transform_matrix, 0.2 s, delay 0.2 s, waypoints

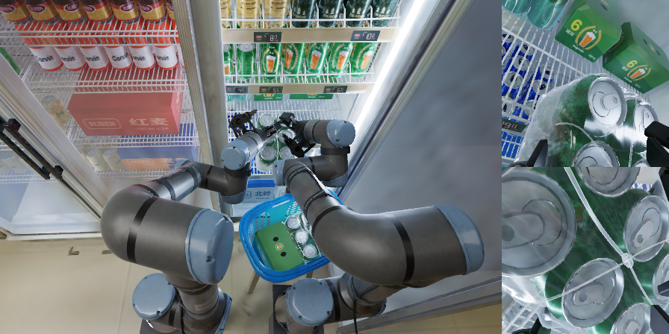R 578 -168 135, 60 38 -70, 35 66 66, 88. L 561 -91 144, 76 -32 -56, 13 -78 61, 88. Camera -135 -36 984, 54 0 -84, 3 -100 2
right matrix: -0.719 0.347 0.602 0.578 0.642 0.663 0.385 -0.168 -0.266 0.663 -0.700 0.135; gripper: 0.088
left matrix: 0.635 0.129 0.762 0.561 0.540 -0.779 -0.318 -0.091 0.553 0.613 -0.564 0.144; gripper: 0.088

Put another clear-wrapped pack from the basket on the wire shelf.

right matrix: -0.723 0.287 0.629 0.608 0.626 0.656 0.421 -0.157 -0.291 0.698 -0.654 0.140
left matrix: 0.598 0.133 0.791 0.590 0.541 -0.795 -0.275 -0.093 0.592 0.592 -0.547 0.143; gripper: 0.087
